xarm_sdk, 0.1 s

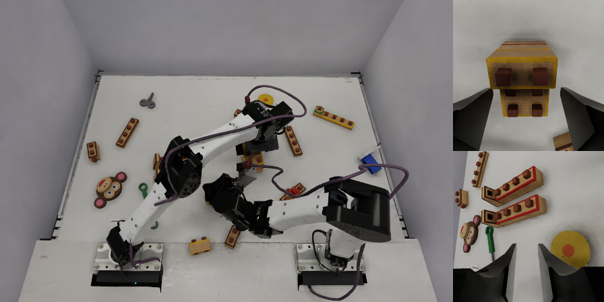R 189 64 101, 82 41 -39, 6 -75 -66, 26. L 338 -80 85, 42 8 -90, 18 -98 0, 85. Camera -167 21 965, 49 -1 -87, 0 -100 1
right.set_servo_cartesian([189.0, 64.2, 101.2, -120.8, -40.2, -42.3])
right.set_gripper_position(243)
left.set_servo_cartesian([337.9, -79.9, 84.9, -179.9, -25.5, 10.2])
left.set_gripper_position(783)

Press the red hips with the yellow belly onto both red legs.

right.set_servo_cartesian([189.0, 64.2, 101.3, -120.7, -40.2, -42.5])
right.set_gripper_position(246)
left.set_servo_cartesian([337.2, -79.8, 87.2, -180.0, -25.3, 10.4])
left.set_gripper_position(782)
